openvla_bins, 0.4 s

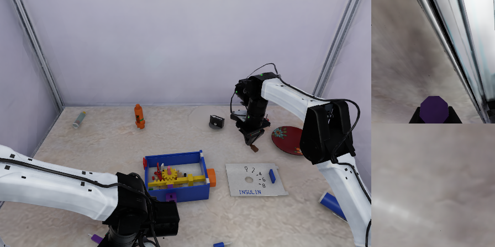R 230 66 879, 0 77 64, 88 -31 36, 9. L -161 306 584, -27 66 70, -43 56 -71, 22. Camera 665, 0 -77 -64

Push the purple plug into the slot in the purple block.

128 128 128 128 128 128 10 127 131 123 129 171 164 49
